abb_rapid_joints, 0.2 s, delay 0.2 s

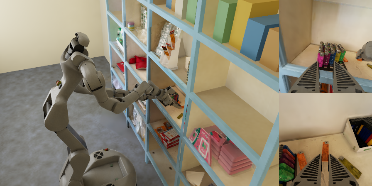R joints -34 7 -18 -87 27 -47 -46, 707 -101 38, 74 -15 -65, -20 -98 0, 22. L joints 67 8 31 -107 -16 8 38, 573 76 63, 95 6 -32, 12 -98 16, 44. Base. Camera -183 -1477 1269, 30 77 -56, 93 -37 0
T_ROB_R: MoveAbsJ [-34.2,7.2,-17.8,-87.0,27.1,-46.8,-45.7], vmax, fine, tool0;
T_ROB_R: g_MoveTo 21.6;
T_ROB_L: MoveAbsJ [66.7,7.6,30.9,-107.4,-16.5,8.4,38.2], vmax, fine, tool0;
T_ROB_L: g_MoveTo 44.3;
Set_base [0.0,0.0,0.0];

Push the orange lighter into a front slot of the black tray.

T_ROB_R: MoveAbsJ [-36.2,0.6,-18.6,-94.7,28.9,-53.6,-39.9], vmax, fine, tool0;
T_ROB_R: g_MoveTo 11.3;
T_ROB_L: MoveAbsJ [67.6,5.9,30.4,-111.2,-20.6,12.5,38.0], vmax, fine, tool0;
T_ROB_L: g_MoveTo 72.2;
Set_base [-0.2,-0.1,0.0];
